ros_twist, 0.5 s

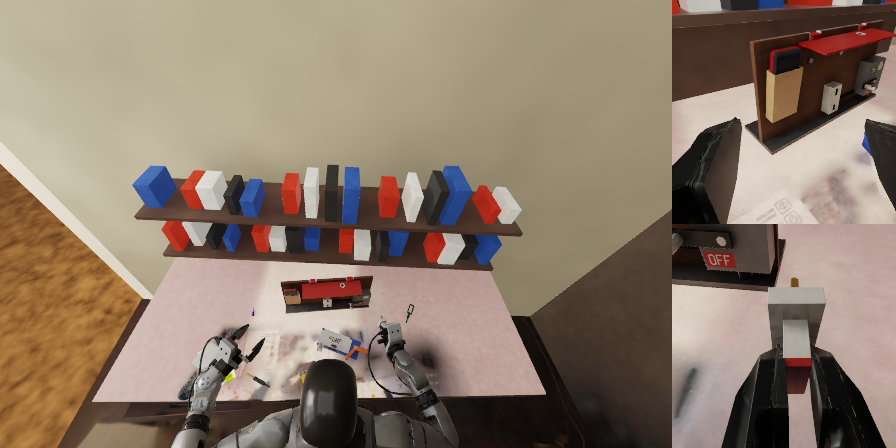R 331 -182 53, 87 25 -43, 27 -96 -1, 12. L 235 264 180, 86 -52 -4, -52 -86 0, 69. Camera -69 12 1021, 70 1 -72, 4 -100 3

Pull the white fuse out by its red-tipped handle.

right_twist: {linear: {x: -0.001, y: 0.001, z: -0.025}, angular: {x: -0.01, y: 0.01, z: 0.00}}
right_gripper: {position: 0.000}
left_twist: {linear: {x: 0.000, y: 0.000, z: 0.000}, angular: {x: 0.00, y: 0.00, z: 0.00}}
left_gripper: {position: 0.069}
